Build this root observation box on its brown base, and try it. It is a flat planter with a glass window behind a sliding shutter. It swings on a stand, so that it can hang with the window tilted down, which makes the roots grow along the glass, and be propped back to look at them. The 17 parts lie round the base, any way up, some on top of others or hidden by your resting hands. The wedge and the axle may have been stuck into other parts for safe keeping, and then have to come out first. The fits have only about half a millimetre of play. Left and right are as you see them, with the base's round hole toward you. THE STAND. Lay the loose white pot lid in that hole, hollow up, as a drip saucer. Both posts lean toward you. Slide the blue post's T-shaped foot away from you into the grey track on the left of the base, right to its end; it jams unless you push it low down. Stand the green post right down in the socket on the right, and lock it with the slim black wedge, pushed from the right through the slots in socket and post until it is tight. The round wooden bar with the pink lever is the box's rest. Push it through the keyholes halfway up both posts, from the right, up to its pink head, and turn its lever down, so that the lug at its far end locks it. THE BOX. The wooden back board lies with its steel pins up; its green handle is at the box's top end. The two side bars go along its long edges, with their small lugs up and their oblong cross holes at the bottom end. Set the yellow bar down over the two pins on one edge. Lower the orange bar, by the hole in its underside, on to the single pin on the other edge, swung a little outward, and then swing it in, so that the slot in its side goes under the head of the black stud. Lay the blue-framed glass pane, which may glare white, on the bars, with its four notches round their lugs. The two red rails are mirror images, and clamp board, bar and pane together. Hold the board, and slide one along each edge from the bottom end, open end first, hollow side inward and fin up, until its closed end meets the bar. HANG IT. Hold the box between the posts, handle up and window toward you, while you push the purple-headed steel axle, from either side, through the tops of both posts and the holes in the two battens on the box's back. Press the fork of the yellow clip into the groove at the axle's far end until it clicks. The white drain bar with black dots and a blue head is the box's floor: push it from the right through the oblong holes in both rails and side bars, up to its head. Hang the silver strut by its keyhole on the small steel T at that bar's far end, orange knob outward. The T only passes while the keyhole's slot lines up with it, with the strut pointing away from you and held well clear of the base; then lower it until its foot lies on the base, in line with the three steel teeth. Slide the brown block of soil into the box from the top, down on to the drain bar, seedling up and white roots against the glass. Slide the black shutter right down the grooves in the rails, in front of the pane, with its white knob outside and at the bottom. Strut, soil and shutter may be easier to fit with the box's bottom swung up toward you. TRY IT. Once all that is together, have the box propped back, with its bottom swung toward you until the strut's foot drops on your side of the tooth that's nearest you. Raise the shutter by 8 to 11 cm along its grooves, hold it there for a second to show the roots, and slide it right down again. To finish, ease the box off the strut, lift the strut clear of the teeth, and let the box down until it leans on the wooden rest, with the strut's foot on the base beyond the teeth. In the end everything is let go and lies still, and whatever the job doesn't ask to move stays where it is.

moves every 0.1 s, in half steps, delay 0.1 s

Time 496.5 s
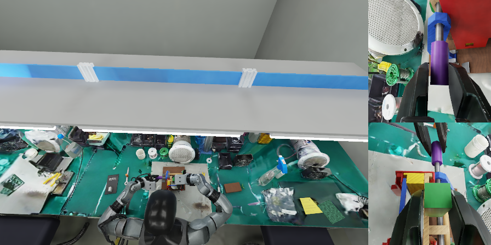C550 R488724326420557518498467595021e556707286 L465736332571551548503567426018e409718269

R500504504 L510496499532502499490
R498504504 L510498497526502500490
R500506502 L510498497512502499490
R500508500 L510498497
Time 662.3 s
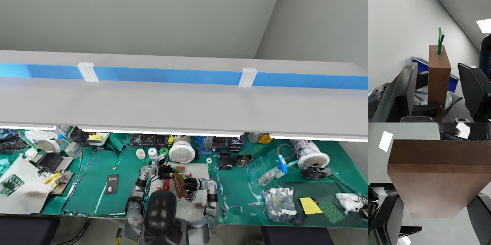C550 R498679304427436475568439459057e544725283 L493673312566438458430469436042e439721302

L500500500500500500460
L500500500500500500472
L500500498500500500479
L500500498500500500479
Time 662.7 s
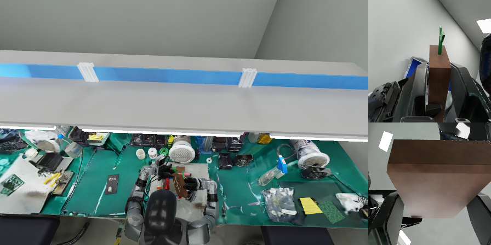C550 R498679304427436475568439459057e544725283 L493673312566438458430468436021e439721302

L500500500500500500480
hold
hold
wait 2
R500500498500500500516
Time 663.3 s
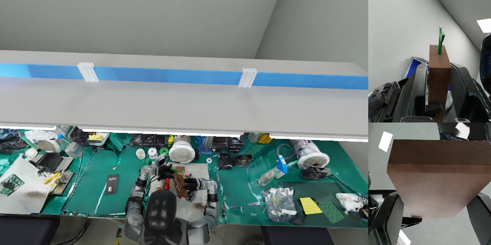C550 R498679304428436474568440459057e544725283 L493673312567438458430469436021e439721302

R502498498500500500516
R502498498500500500513
hold
hold
